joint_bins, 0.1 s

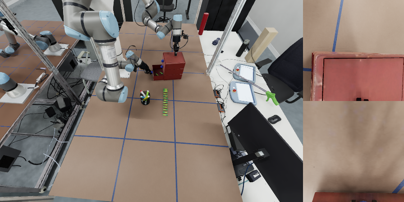R joints 6 -64 99 -72 55 -106, 350 -71 41, 63 10 -77, -15 99 0, 28. L joints -46 -145 -75 -115 -128 -81, 596 -12 232, 6 -42 -90, 14 -89 43, 8. Camera 431 -1133 1009, -4 58 -82, 100 6 0

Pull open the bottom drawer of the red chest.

127 127 129 127 127 129 0 128 128 128 128 128 128 22
